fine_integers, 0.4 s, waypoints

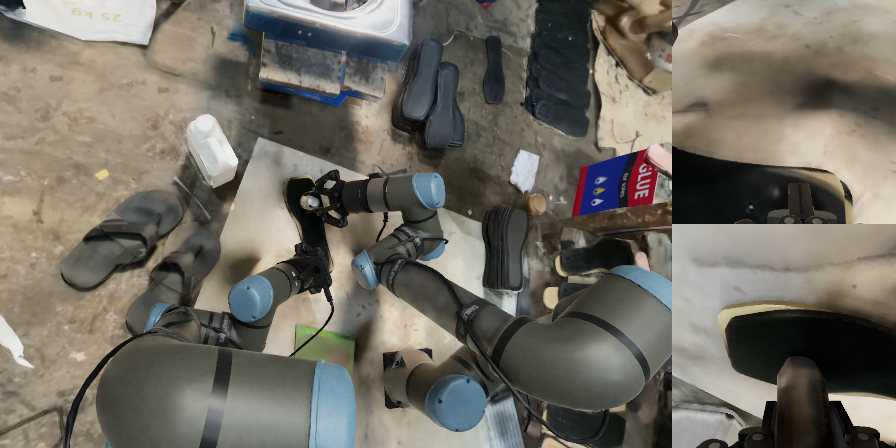R 458 -34 61, 4 62 -79, -95 -22 -23, 36. L 313 -69 26, 23 -68 -70, -95 -31 -1, 0. Camera 291 198 955, 12 -31 -94, -3 -95 31
45836,-3432,6146,-20463,15042,4680,3640,31294,-6931,2605,20566,-14987,8688,36

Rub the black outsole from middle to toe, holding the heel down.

46372,-3379,6073,-20489,15104,4651,0,31094,-6766,2304,20639,-14954,8546,0
